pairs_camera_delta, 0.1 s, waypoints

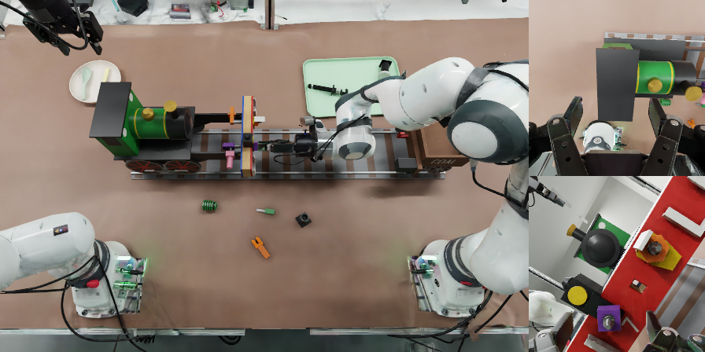R -17 -94 986, -100 0 1, 1 -21 98, 76. L -426 -293 738, 1 36 93, 100 -3 0, 70. Camera 1039, -1 -35 -94

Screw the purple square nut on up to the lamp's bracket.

R: position x=-1 y=+0 z=+0 rotation rx=-0.8 ry=+0.3 rz=+0.1 grip=-55 | L: position x=+1 y=+0 z=+1 rotation rx=+0.2 ry=+0.1 rz=-0.1 grip=-1
